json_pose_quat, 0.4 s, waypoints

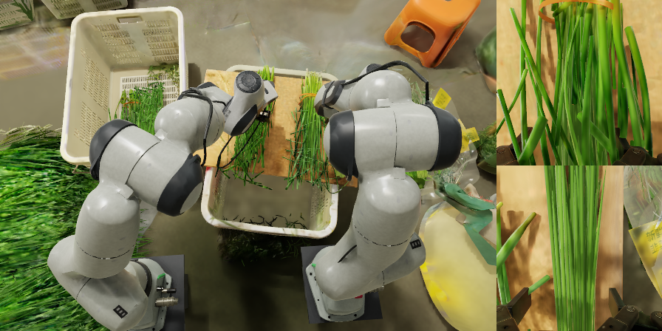R 479 -405 371, -1 1 -100, -22 -97 -1, 87. L 538 -72 378, 17 -4 -98, -30 -95 -1, 88. Camera -27 -32 1526, 32 -2 -95, -7 -100 0
{"right": {"position": [0.479, -0.405, 0.371], "rotation": [0.004, -0.994, 0.113, 0.007], "gripper": 0.087}, "left": {"position": [0.538, -0.072, 0.378], "rotation": [0.006, 0.985, -0.151, 0.086], "gripper": 0.088}}

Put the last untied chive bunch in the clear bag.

{"right": {"position": [0.482, -0.411, 0.361], "rotation": [0.001, -0.994, 0.109, 0.002], "gripper": 0.086}, "left": {"position": [0.545, -0.081, 0.371], "rotation": [0.012, 0.986, -0.145, 0.086], "gripper": 0.087}}
